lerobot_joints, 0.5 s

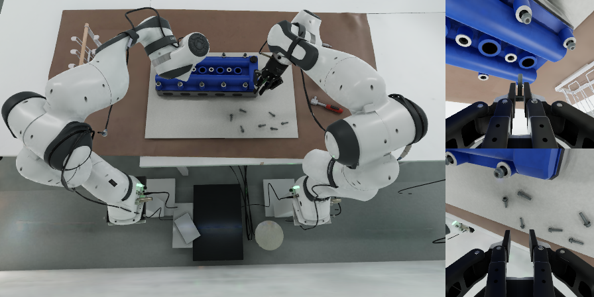R joints -30 -10 44 -132 38 106 -7, 371 -168 146, -36 43 -83, 0 -89 -46, 27. L joints -40 -8 -4 -128 38 120 89, 478 179 189, 40 38 -83, -54 84 13, 12. Camera -181 -22 1149, 29 0 -96, 0 -100 0
{"right_j1.pos": -29.7, "right_j2.pos": -10.5, "right_j3.pos": 43.7, "right_j4.pos": -131.8, "right_j5.pos": 38.0, "right_j6.pos": 105.5, "right_j7.pos": -6.8, "right_grip.pos": 31, "left_j1.pos": -40.1, "left_j2.pos": -7.6, "left_j3.pos": -3.6, "left_j4.pos": -127.6, "left_j5.pos": 38.0, "left_j6.pos": 120.0, "left_j7.pos": 89.2, "left_grip.pos": 14}

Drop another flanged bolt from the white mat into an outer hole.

{"right_j1.pos": -26.6, "right_j2.pos": -23.5, "right_j3.pos": 41.1, "right_j4.pos": -143.5, "right_j5.pos": 38.6, "right_j6.pos": 111.5, "right_j7.pos": -24.8, "right_grip.pos": 31, "left_j1.pos": -40.6, "left_j2.pos": 7.4, "left_j3.pos": -5.3, "left_j4.pos": -115.5, "left_j5.pos": 56.8, "left_j6.pos": 113.4, "left_j7.pos": 67.7, "left_grip.pos": 0}
